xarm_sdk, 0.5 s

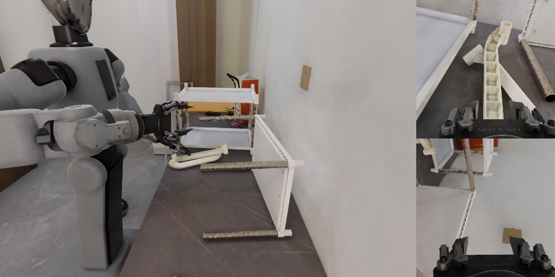R 425 -223 424, 62 77 -15, 2 18 98, 61. L 342 284 47, 88 -2 -48, 8 -98 18, 46. Camera 514 -856 646, -5 91 -41, 100 6 0
right.set_servo_cartesian([424.5, -223.2, 424.3, 98.7, 5.4, 142.1])
right.set_gripper_position(511)
left.set_servo_cartesian([342.3, 284.3, 46.6, 159.6, -59.1, 22.4])
left.set_gripper_position(383)

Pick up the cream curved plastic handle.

right.set_servo_cartesian([424.8, -223.2, 424.3, 98.7, 5.4, 142.1])
right.set_gripper_position(514)
left.set_servo_cartesian([351.4, 286.5, 43.9, 159.8, -59.6, 22.3])
left.set_gripper_position(384)
